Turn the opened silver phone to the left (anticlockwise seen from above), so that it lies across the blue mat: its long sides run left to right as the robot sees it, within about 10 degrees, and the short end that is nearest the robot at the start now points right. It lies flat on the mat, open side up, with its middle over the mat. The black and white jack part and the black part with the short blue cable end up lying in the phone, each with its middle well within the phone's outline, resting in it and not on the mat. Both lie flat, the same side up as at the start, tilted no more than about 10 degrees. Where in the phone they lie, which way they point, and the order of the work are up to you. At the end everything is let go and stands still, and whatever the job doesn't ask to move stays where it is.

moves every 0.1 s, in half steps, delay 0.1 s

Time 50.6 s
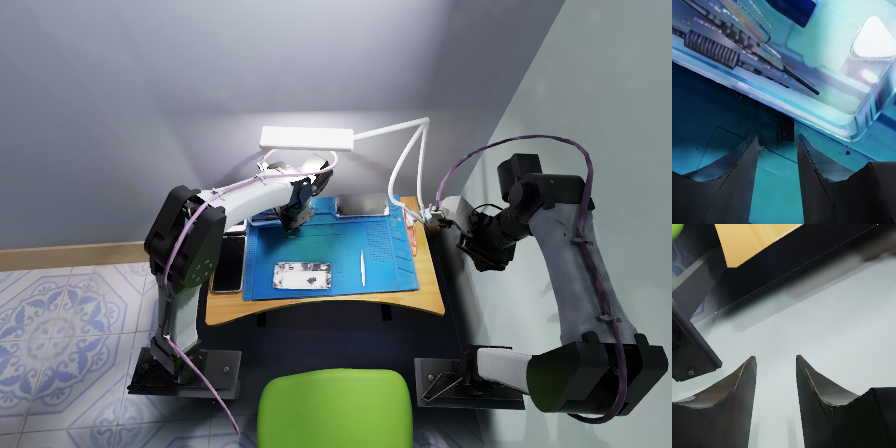C560 R574664325476597507540503592027 L471699368475590535584503553027

L495540507494500505500
L495536507
L492542503494500505500
L492546503494500505500
L490546501494500505500
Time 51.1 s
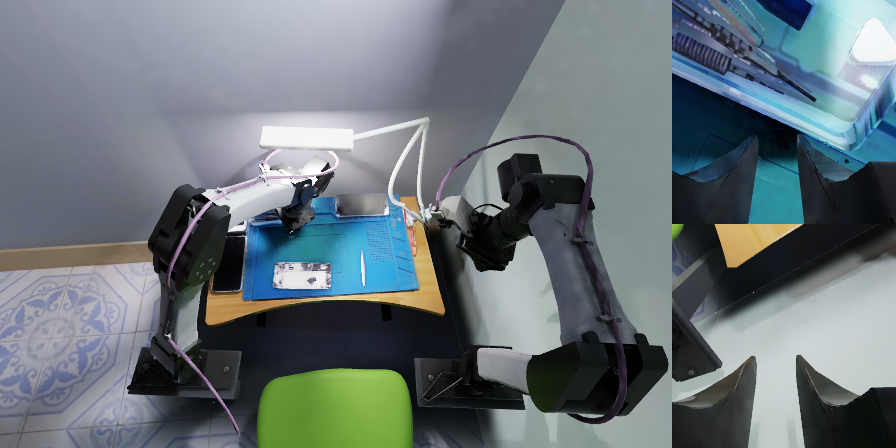C560 R574664325476597507540503592027 L471702369475590535584502553027

L490546499494500505500
L500500500500500500500
hold
L498500500
L496500502
L498502500500500500492
L498504500500500500492
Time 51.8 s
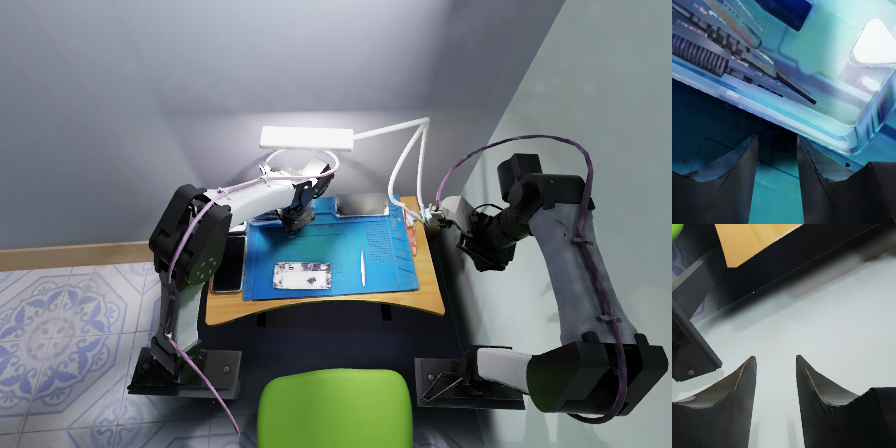C560 R574664325476597507540503592027 L471703369475590536585502553026

L498506500500500500482
L498506500500500500487
L496504500500500500494
L496504498500500500495
L496506498498500500495
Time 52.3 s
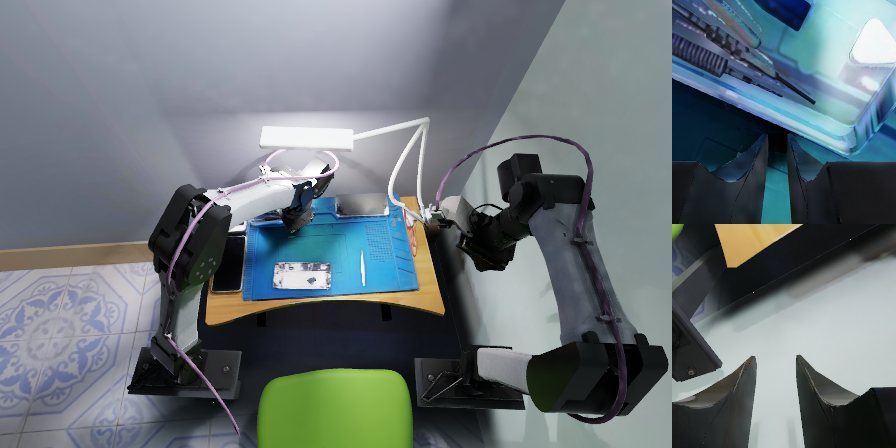C560 R574664325476597507540503592027 L471703369475590536585502553013

L498504500
L498504500
L498504500
L498504500
L498504500
L498504500
L498504500
L498504500
L500504500
L500504500
L502504500
L502504500
L502504500
L500504500
L500504500
L502504500
L502504500
L502504500
L502504500
L502504500
L502504500
L502504500
L500504500
L502504500
L502504500
L502482496
L501460492
L502436474500498500490
L509414465506498495490
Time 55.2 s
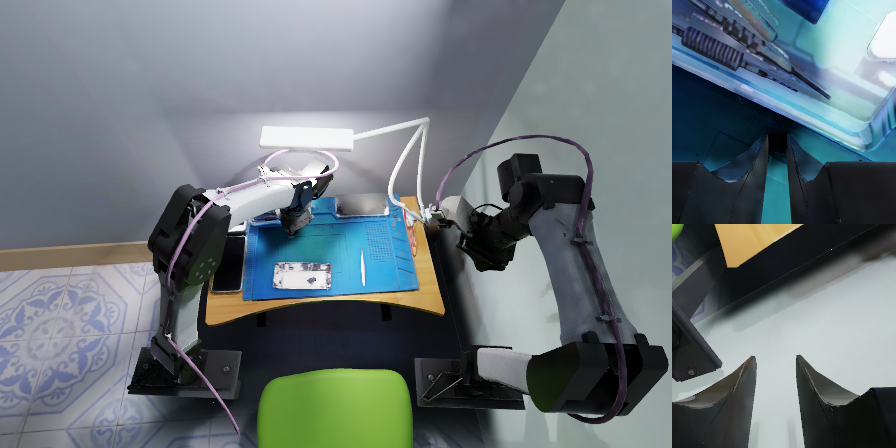C560 R574664325476597507540503592027 L469702366472591532584507553013

L518418452511498491490
L520436440513498491490
L508468437508496495490
L497488428504496498490
L495492424504494500490
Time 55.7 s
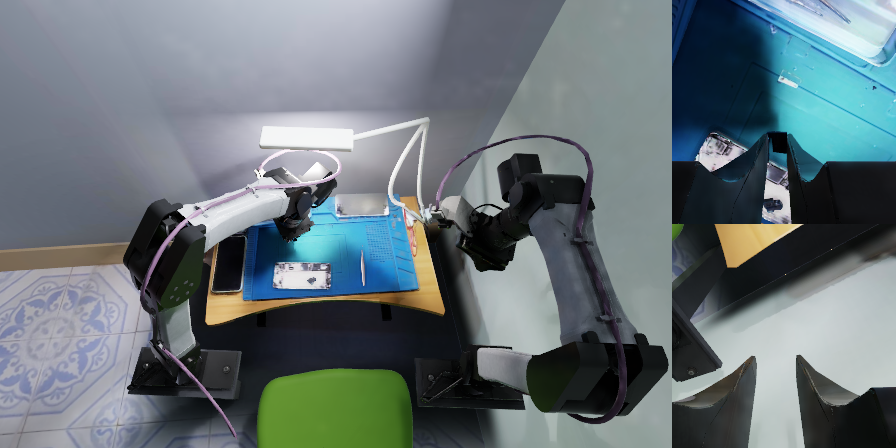C560 R574664325476597507540503592027 L471692356475591534585504552012

L496486432506494497490
L499486432508494497490
L495494428508494497490
L494496434506494499490
L494516456506494499490
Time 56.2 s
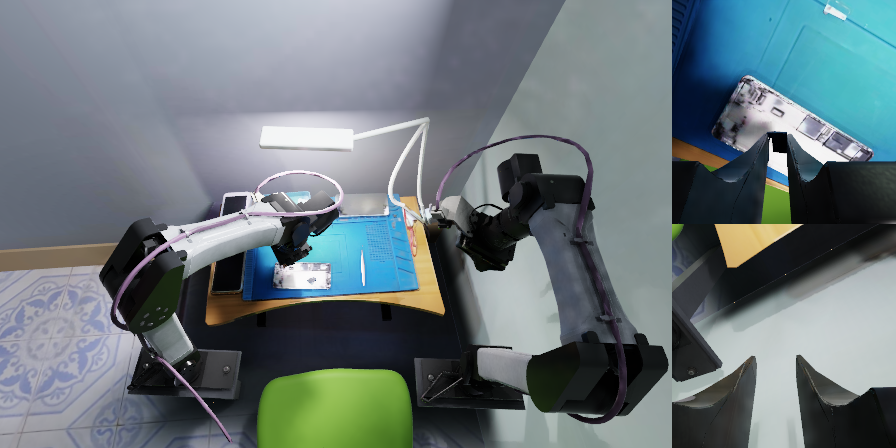C560 R574664325476597507540503592027 L471691339475591533586504552012

L496532476506492499490
L494540484506494499490
L499536490506496499490
L497528492506496499490
L498524496
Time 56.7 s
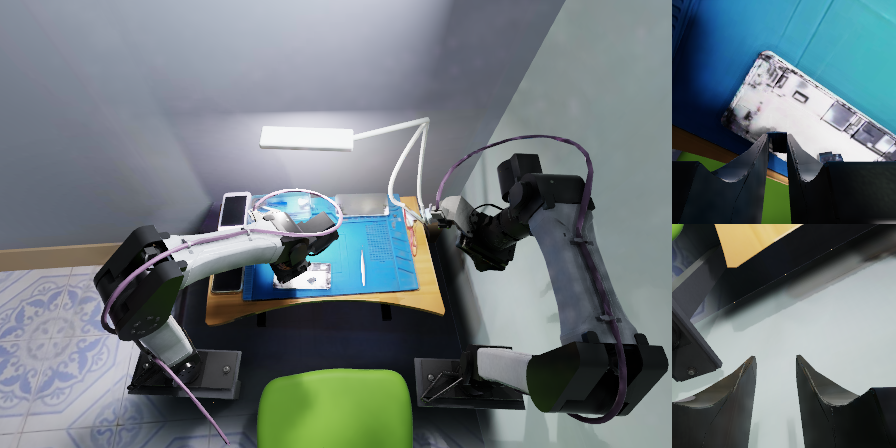C560 R574664325476597507540503592027 L470697333475591533584504553012

L498524500
L498520502
L496522504
L494524505
L493526507
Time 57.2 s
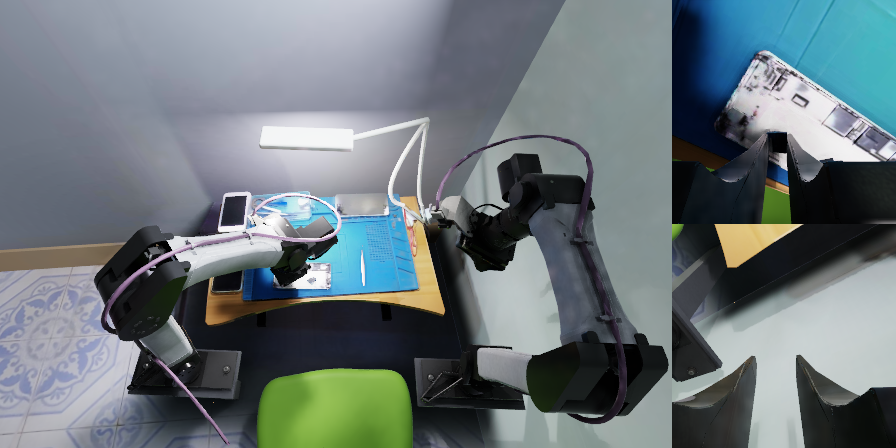C560 R574664325476597507540503592027 L471700333476591534584501554012

L491522507
L491516507
L492514505
L492512505
L490512503
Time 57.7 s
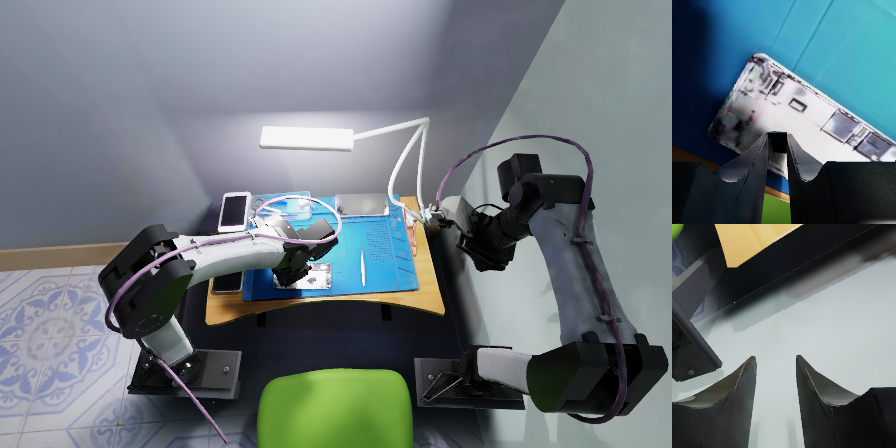C560 R574664325476597507540503592027 L471702333476591535584501554012

L490510503
L490510503
L490510503
L490510503
L490510503
L490510503
L492510503501500506514
L492510503501500506513
L492510503501500506510
L494510501
L494510501
L496510500
L503496506502500500500
L511484509504500496500
L511464509504500496500
L511446509504500496500
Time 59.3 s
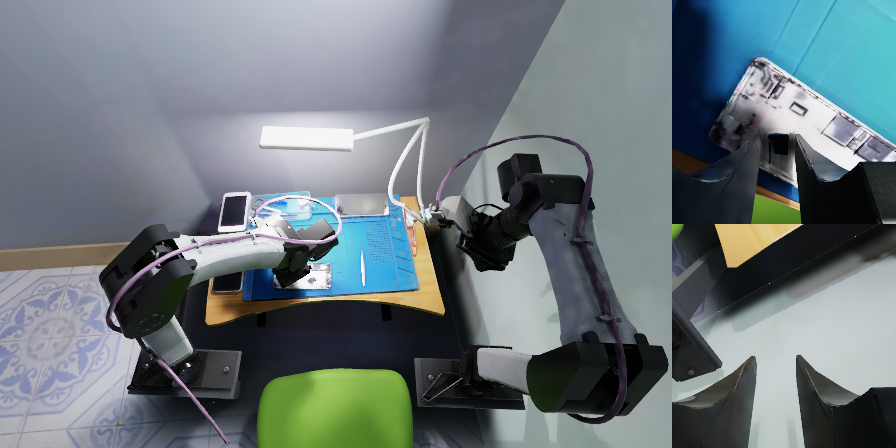C560 R574664325476597507540503592027 L470702333475590535584502554024

L505416512503504492500
L502390516505508487500
L477394516502518484500
L459414514496528482500
L456442504491530487500
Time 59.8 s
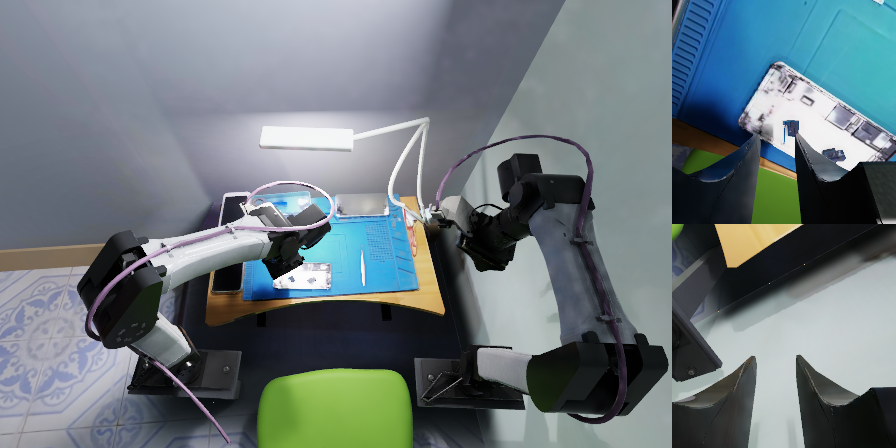C560 R574664325476597507540503592027 L467691334476590535585503553024

L443464489485536491500
L434476480479542494500
L444478481481538494500
L446476481483542492500
L440480480481546492500
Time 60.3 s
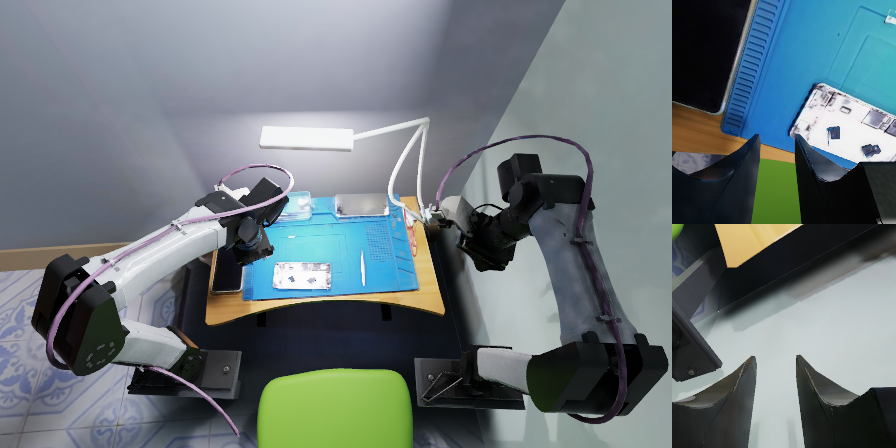C560 R574664325476597507540503592027 L452684337485594532592501538024

L448480481483540492500
L452480482485542491500
L454480482485542491500
L452480484487540491500
L475482488493532491500
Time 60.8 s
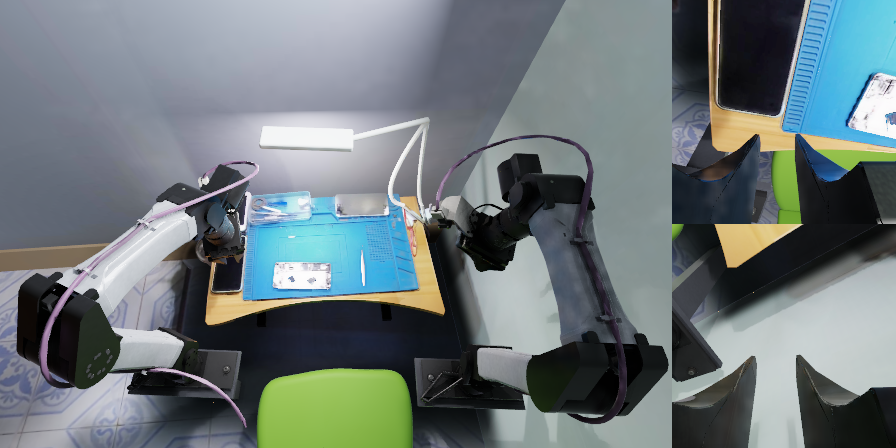C560 R574664325476597507540503592027 L440682336490597524597504522024

L483482492495530490500
L485480491495526490500
L483478494497522492500
L488478497499520492500
L494476501501518490500
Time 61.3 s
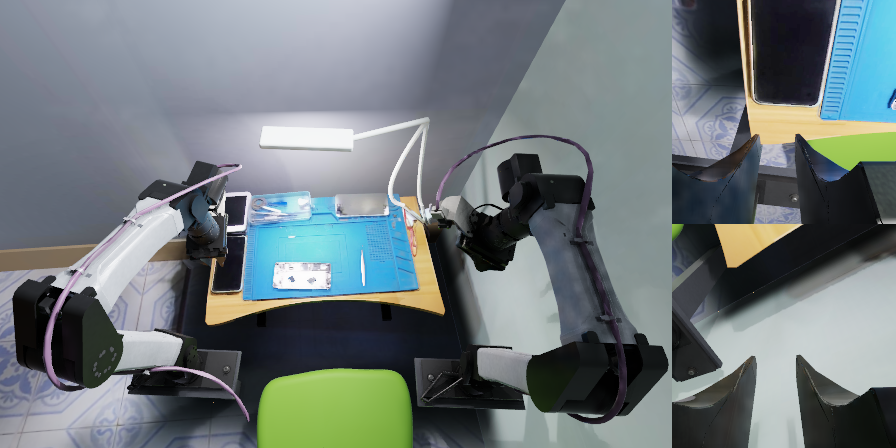C560 R574664325476597507540503592027 L431682333493598516600506507024

L496476502503516490500
L496474504503514490500
L497474506503514490500
L499472508505512489500
L505472512507510489500
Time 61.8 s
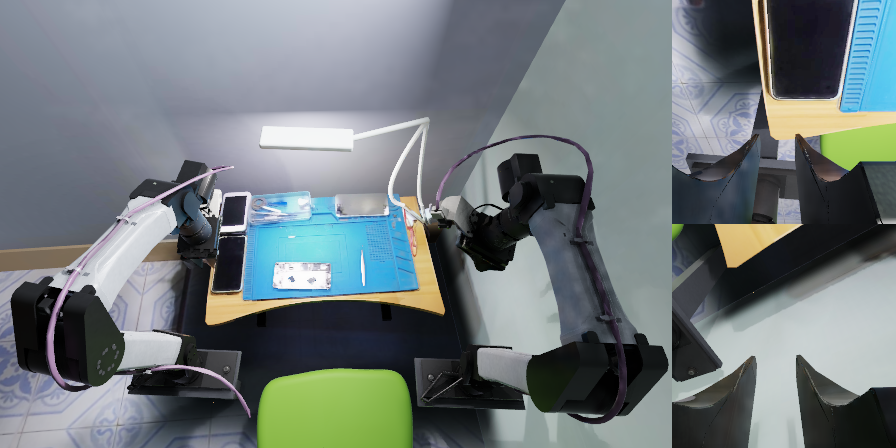C560 R574664325476597507540503592027 L427682332494599513600506500024

L511472511507508491500
L513474513507506491500
L515474513507504489500
L515476513507502489500
L515476511507502489500
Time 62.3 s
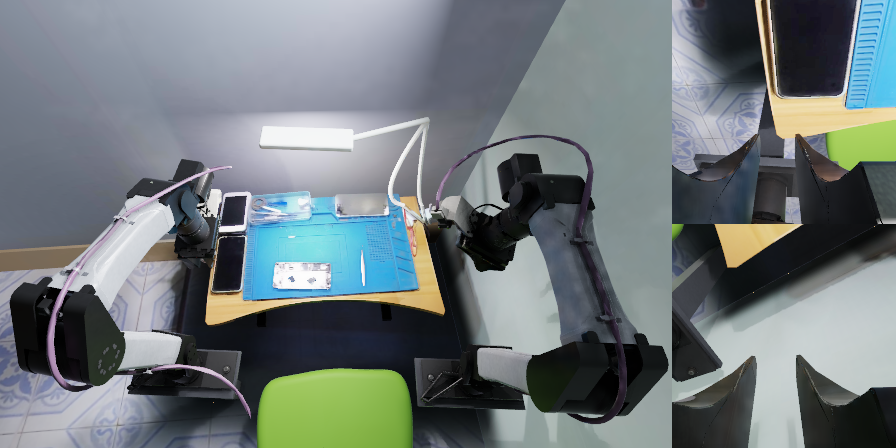C560 R574664325476597507540503592027 L426681332495599513600506497024

L513476511507502491500
L513476511507502491500
L513476511507502491500
L513476511507502491500
L513476511507502491500
L513480509507502491500
L509486505505502493500
L504490502
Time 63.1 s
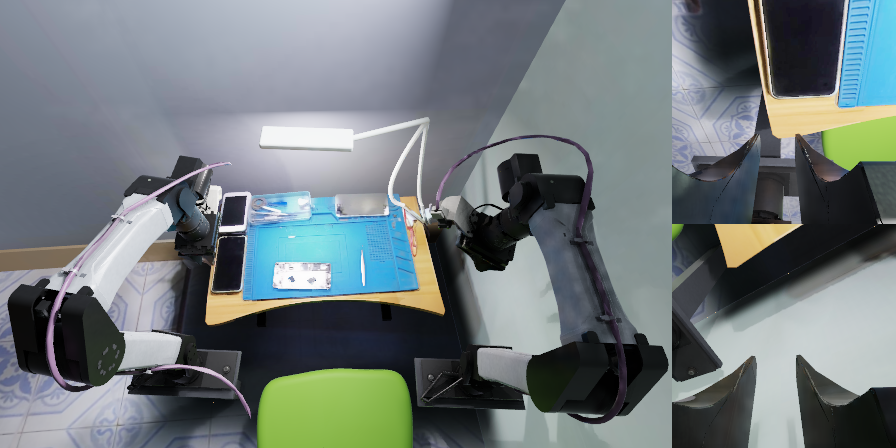C560 R574664325476597507540503592027 L428679333497599515600503497024

L502492502
L502492502
L502492502
L502494502
L502494502
L502494502
L502494500
L502494500
L502494500
L502494500
L502494502
L502494502
L500496502
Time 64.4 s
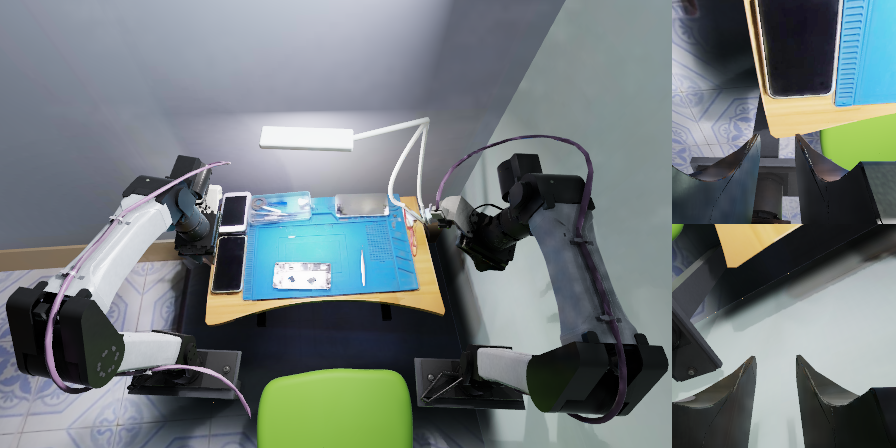C560 R574664325476597507540503592027 L428679333499599515600502496024

hold
hold
hold
hold
hold
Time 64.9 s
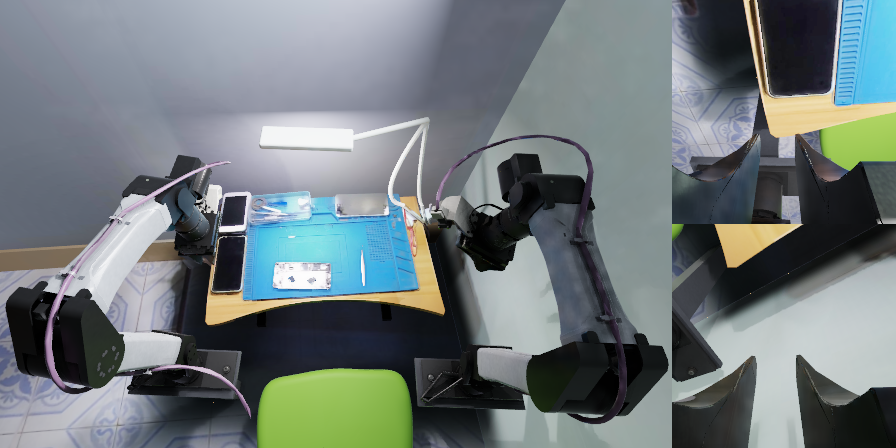C560 R574664325476597507540503592027 L428679333499599515600502496024

hold
hold
hold
hold
hold
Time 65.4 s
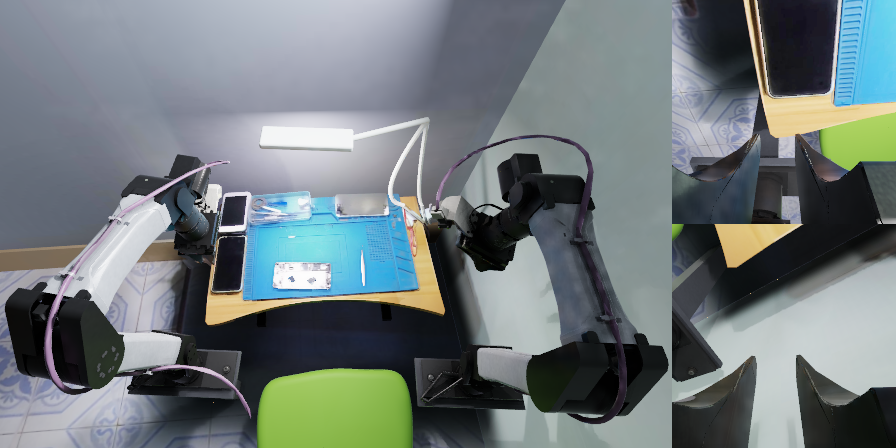C560 R574664325476597507540503592027 L428678334499599516600502496024

hold
hold
hold
hold
hold
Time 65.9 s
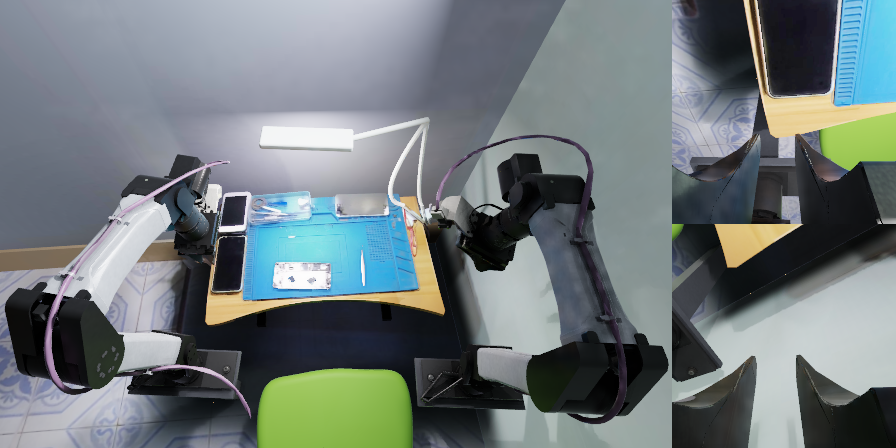C560 R574664325476597507540503592027 L428678334499599516600502496024

done
